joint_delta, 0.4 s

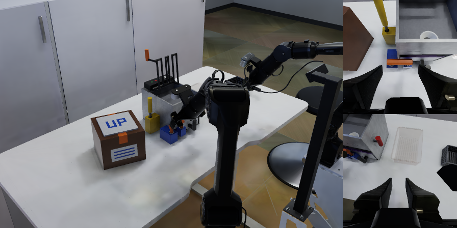R joints 9 71 -51 5 38 -5, 319 -220 149, 57 12 -81, 20 -98 0, 30. L joints -42 102 -73 34 40 -64, 382 49 93, 59 -1 -81, -2 -100 0, 82. Camera -366 801 762, 63 -58 -52, -68 -73 0

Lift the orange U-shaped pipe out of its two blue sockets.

R500500500500500500501 L512530495510473489501
